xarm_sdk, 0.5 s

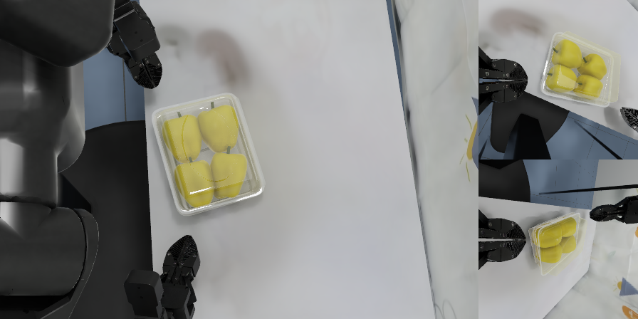R 140 -143 80, 29 81 -52, 95 -19 23, 0. L 93 163 99, 19 -37 -91, -90 -44 0, 0. Camera 212 -348 1347, 2 27 -96, 100 -9 0
right.set_servo_cartesian([140.1, -143.0, 79.9, 156.1, -55.5, 98.6])
right.set_gripper_position(0)
left.set_servo_cartesian([92.8, 162.7, 98.6, -179.7, -24.5, -63.7])
left.set_gripper_position(0)

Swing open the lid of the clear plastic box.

right.set_servo_cartesian([138.6, -131.8, 67.9, 155.5, -55.2, 102.1])
left.set_servo_cartesian([90.4, 157.2, 90.6, -180.0, -24.1, -65.1])
